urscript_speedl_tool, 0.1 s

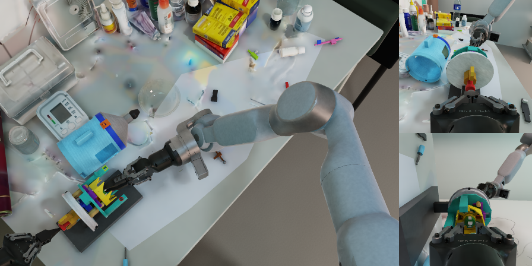R -225 1160 290, -87 1 -49, -2 -100 2, 22. L -334 1155 189, 67 50 55, 68 -13 -72, 0. Camera 1280, 0 94 35, 100 0 0

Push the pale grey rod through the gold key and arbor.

speedl(in_tool([0.000, 0.000, 0.000, 0.00, 0.00, 0.00]), a=5) # right
rq_move(221) # right
speedl(in_tool([-0.030, 0.000, -0.055, 0.00, 0.00, 0.00]), a=5) # left
rq_move(255) # left
